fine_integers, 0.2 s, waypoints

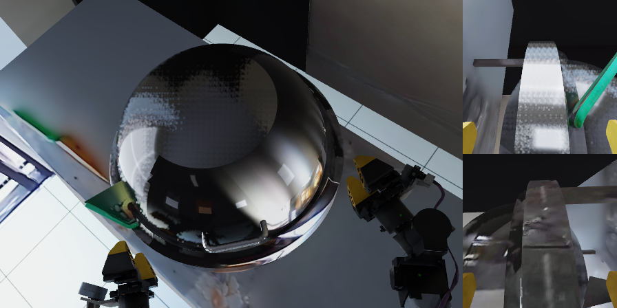R 625 96 235, 57 82 -1, -2 0 -100, 93. L 300 453 227, 82 57 -2, 1 1 100, 93. Camera 276 107 995, 35 29 -89, 41 -90 -13
62501,9609,23499,-15242,4917,-4603,9300,30039,45288,22717,8636,16579,16293,9297

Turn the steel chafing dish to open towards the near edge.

62209,9937,23074,-15366,4972,-4522,9300,30306,45083,22600,8803,16540,16187,9300
